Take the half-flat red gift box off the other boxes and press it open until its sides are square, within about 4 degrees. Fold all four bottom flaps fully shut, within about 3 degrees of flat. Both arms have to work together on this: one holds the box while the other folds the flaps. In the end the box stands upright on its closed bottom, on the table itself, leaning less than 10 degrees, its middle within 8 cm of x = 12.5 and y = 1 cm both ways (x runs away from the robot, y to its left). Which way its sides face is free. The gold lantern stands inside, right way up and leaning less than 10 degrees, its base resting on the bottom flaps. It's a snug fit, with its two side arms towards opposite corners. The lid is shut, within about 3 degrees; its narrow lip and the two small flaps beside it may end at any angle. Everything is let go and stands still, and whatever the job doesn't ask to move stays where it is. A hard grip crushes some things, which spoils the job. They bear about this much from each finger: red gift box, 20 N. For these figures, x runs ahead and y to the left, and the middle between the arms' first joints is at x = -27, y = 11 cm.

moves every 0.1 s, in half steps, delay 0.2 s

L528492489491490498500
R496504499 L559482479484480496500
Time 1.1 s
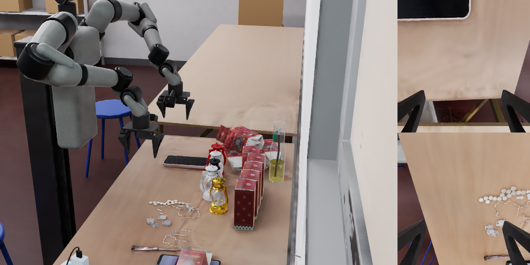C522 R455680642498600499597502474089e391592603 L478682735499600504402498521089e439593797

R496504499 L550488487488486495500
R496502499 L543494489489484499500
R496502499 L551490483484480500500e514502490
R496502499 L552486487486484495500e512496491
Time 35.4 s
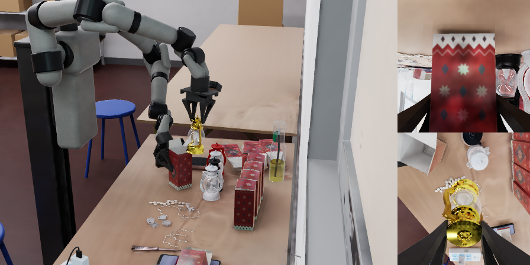C522 R499650640493599492585502448036e424564639 L484700660544553428585503553058e457625768

R482494550495522503490
R482496558497520503490
R475496556495530503490
R480498550495524505490
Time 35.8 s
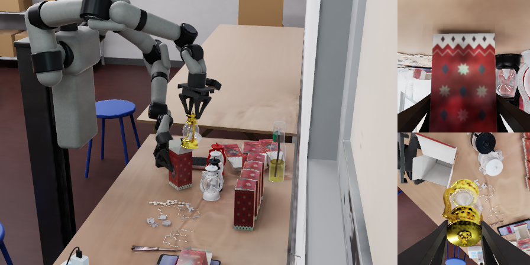C522 R495649649489599490574501433036e427565644 L484700660544553428585503553058e457625768

R481508548497516505490
R480510536497518505490
R480508534497518505490
R486506528499512504490e509498529
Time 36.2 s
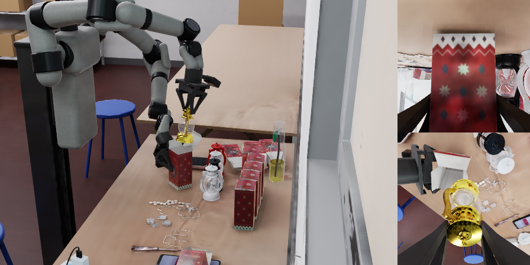C522 R491649658486598488562499421036e431566647 L484700660544553428585503553058e457625768

R490512519501506504490e504490532
R496512509498504500490
R500508510
R496512507
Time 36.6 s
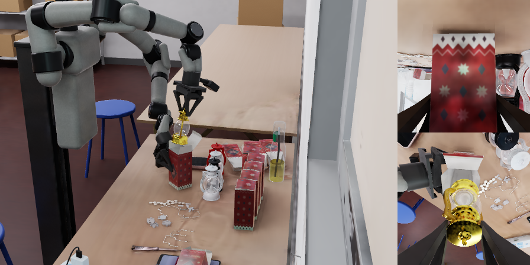C522 R490652661484598489558500418036e432567650 L484700660544553428585503553058e457625768

R495512505e498490525
R495514505500502502490e498488532
R496508507
R501500514
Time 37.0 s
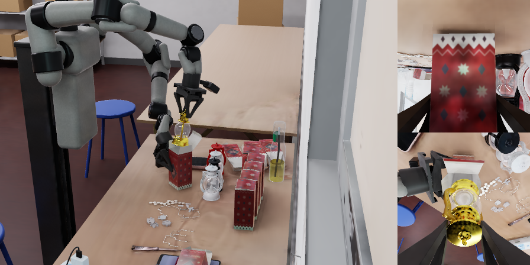C522 R489655660482598488557500418036e432567652 L484700660544553428585503553058e457625768

R498502507
R497502505e500496510
R497502503
hold
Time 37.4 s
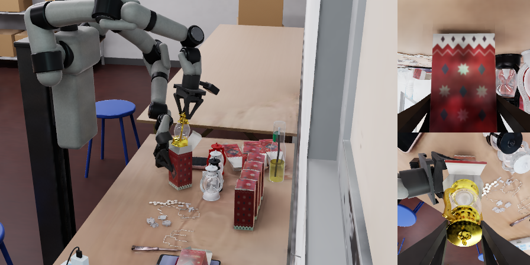C522 R489655662483598488557500418036e433566654 L484700660544553428585503553058e457625768

R499496504
R497498505
hold
hold
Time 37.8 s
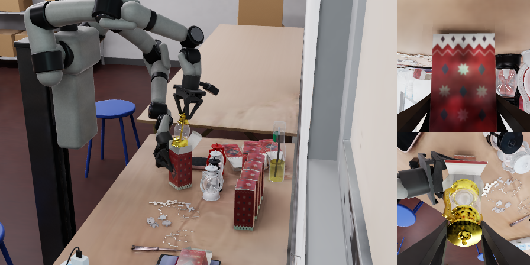C522 R489655662483598488557500418036e432566655 L484700660544553428585503553058e457625768

hold
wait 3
R498514499498504499490
R497526497496506499490
R499526496
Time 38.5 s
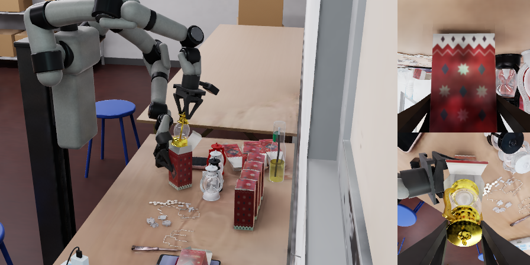C522 R489656663483598488556500417036e433566655 L484700660544553428585503553058e457625768

R500524498
R502516501
R504510501e502500516
R507506502501500496490e498494515
